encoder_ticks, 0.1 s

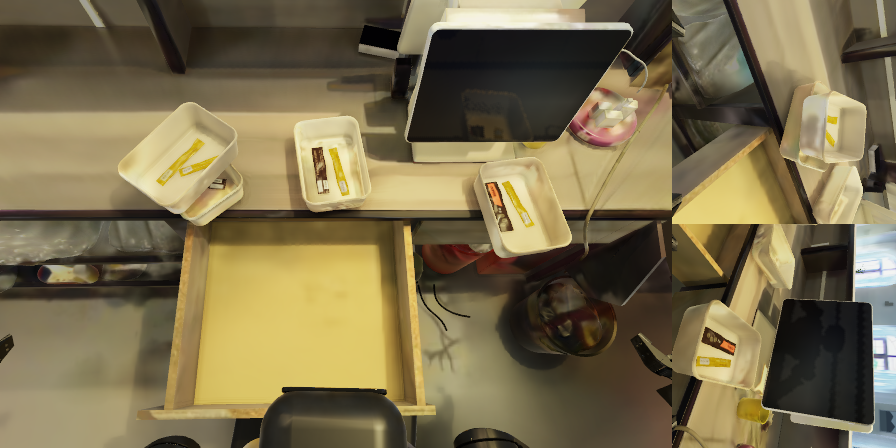R joints 26 -39 -85 -123 -27 61 88, 252 -540 210, 84 46 -28, 48 -88 0, 105. L joints 51 53 96 -123 33 66 -84, 254 539 199, 71 -39 -58, -48 -88 0, 105. Camera 151 2 867, 37 -3 -93, -1 -100 2
2339,1606,1079,653,1736,2745,3050,105,2627,2648,3145,653,2418,2797,1090,105

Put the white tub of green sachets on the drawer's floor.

2339,1606,1079,653,1736,2745,3050,105,2625,2654,3141,654,2423,2801,1097,105
